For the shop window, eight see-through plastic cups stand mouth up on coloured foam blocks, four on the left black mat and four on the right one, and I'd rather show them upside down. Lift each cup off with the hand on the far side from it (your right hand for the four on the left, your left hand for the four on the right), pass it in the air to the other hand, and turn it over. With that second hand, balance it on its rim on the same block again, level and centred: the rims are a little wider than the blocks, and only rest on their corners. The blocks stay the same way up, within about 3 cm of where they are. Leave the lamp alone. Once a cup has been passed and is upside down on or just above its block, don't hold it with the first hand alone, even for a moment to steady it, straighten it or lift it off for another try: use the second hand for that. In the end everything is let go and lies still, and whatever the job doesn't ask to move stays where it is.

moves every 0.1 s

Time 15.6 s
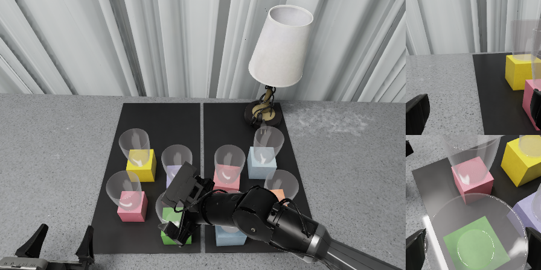C551 R483641311436571532545500590087 L423650303505503600600502495100

R501500501501500499488
R501499501500500499488
R500490501498502502488 L500487502497500498500
R500481500496504504488 L499474504495499495500
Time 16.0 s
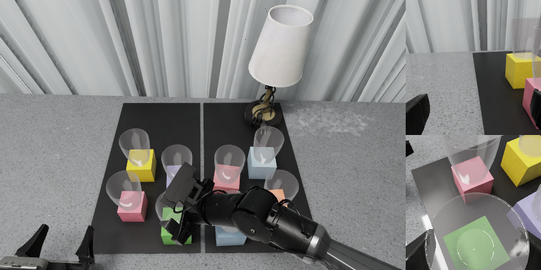C551 R483641311437571532545500589074 L423650304505506600600501495100

R501471502490510508488 L501454510491499488500
R503466504486515512494 L504437514491499482500
R507464507481520517494 L513434521488500472500
R509464509477524520494 L521438525485502466500
